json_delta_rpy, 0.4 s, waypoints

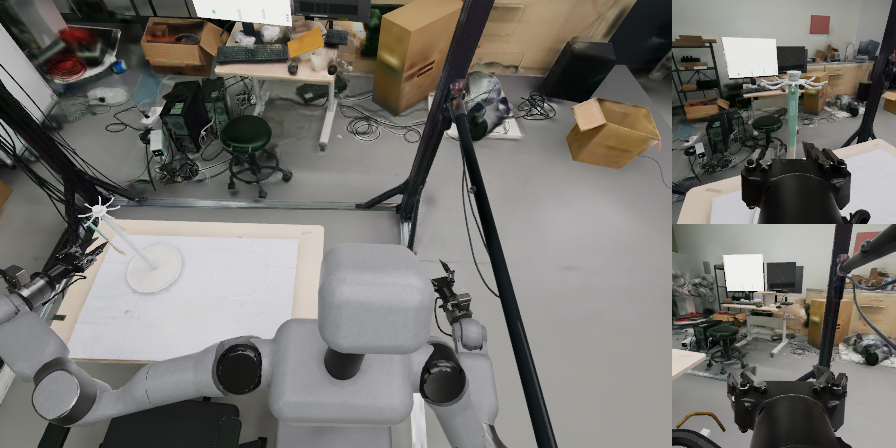R 422 -332 146, 93 24 -26, 25 -97 1, 88. L 375 754 328, 89 -32 -32, -33 -94 0, 38. Camera -138 25 1280, 54 -1 -84, 2 -100 2

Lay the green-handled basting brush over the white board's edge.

{"left": {"position": {"x": 12.6, "y": -6.5, "z": -0.9}, "rotation": {"roll": -0.2, "pitch": 0.1, "yaw": -0.1}, "grip": 0.42}}
